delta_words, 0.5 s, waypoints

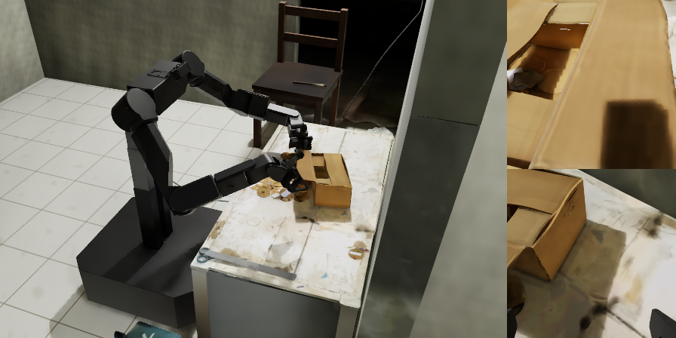R 177 1026 1417, 76 60 25, 31 0 -95, 79. L 224 1123 1733, 17 32 -93, -98 -1 -18, 0. Camera 1210, 0 56 83, 100 0 0

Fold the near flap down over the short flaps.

R right 0 open 1 L right 28 up 57 near 1 tipaway 9 ccw 5 tipleft 1
